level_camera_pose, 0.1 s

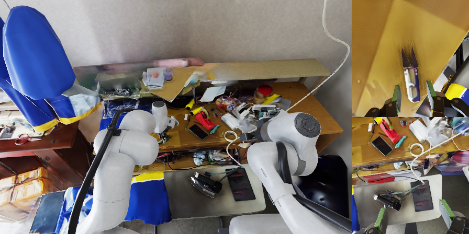R 333 673 473, -3 87 49, 100 -1 8, 87. L -105 1051 731, 0 100 -1, 61 -1 -79, 48. Camera 1079, -1 75 67, 100 1 0
R583668368497587549600499508087 L474763433500600499561499421048

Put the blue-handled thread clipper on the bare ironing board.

L474764433500600499561499421048
